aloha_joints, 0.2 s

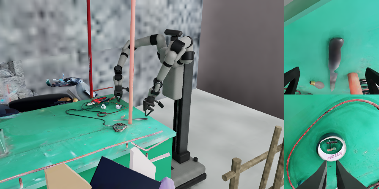R joints -69 50 -89 -93 -27 -17 -53, 391 -193 65, 1 0 -100, 52 85 0, 12. L joints -95 27 -131 -100 -62 -2 -13, 339 116 61, 30 -17 -94, 48 88 -1, 89. Camera 1312 1494 817, -53 -78 -34, -83 56 0
[-1.663, 0.473, -2.295, -1.747, -1.076, -0.029, -0.235, 0.99, -1.203, 0.878, -1.558, -1.616, -0.470, -0.295, -0.919, 0.13]

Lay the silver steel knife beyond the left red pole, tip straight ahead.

[-1.658, 0.465, -2.291, -1.737, -1.076, -0.032, -0.235, 0.96, -1.203, 0.878, -1.558, -1.616, -0.470, -0.295, -0.919, 0.14]
